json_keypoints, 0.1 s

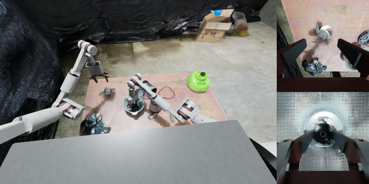R 439 6 36, -1 0 -100, 64 -77 -1, 54. L 606 241 190, 0 1 -100, -1 -100 -1, 78. Base. Head -6 59. Camera 116 -7 804, 51 -5 -86, -10 -100 0
{"right": {"points": [439.5, 6.1, 155.7, 414.8, 34.4, 35.9, 462.3, -22.2, 35.5]}, "left": {"points": [606.0, 239.8, 310.4, 605.3, 192.1, 190.0, 605.9, 289.6, 190.9]}, "base": [0.0, 0.0, 0.000], "head": [-0.098, 1.027]}

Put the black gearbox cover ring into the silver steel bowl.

{"right": {"points": [439.5, 6.3, 155.8, 409.7, 40.5, 36.0, 467.1, -27.9, 35.5]}, "left": {"points": [605.9, 239.9, 310.5, 605.3, 192.0, 190.1, 605.9, 289.9, 191.0]}, "head": [-0.097, 1.026]}
